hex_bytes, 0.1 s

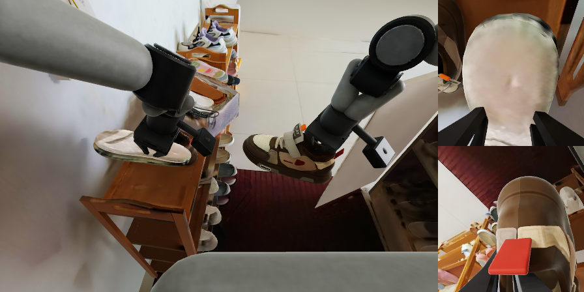R 213 359 338, -5 97 23, -71 13 -69, 12. L -148 345 324, -40 91 10, -22 1 -97, 38. Base. Camera 471, -1 72 69, 100 2 0

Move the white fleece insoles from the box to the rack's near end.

800800800800800800FFF85D8708D77D58067CEA75800800800
